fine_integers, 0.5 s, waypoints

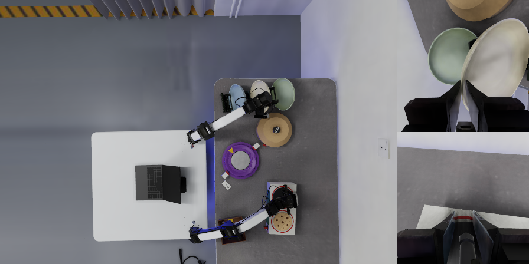R 595 -64 108, 73 6 -68, 9 -100 0, 26. L 437 509 221, 58 21 -79, -81 9 -58, 7. Camera 63 333 2005, -1 0 -100, 100 -2 -1
59527,-6403,10790,-28507,-1278,-12397,2585,43677,50861,22105,-17518,17985,-3590,670

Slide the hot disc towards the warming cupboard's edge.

55214,-6280,10775,-28523,-1265,-12387,2446,43272,50915,20454,-17483,17784,-3737,0
